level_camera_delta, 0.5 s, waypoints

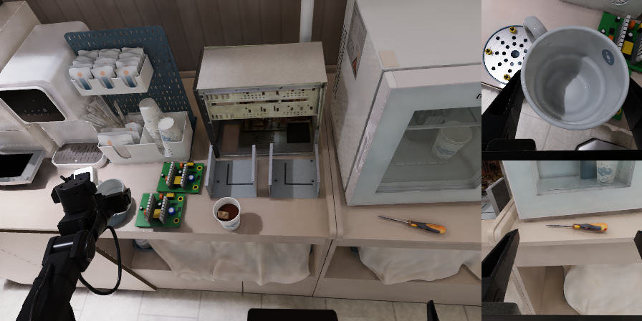R 347 707 105, 6 -5 100, 100 8 -5, 101. L -401 650 372, -18 61 77, 97 0 23, 75. Camera 845, -9 82 57, 99 12 0

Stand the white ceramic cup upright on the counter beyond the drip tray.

L325549550505468502494
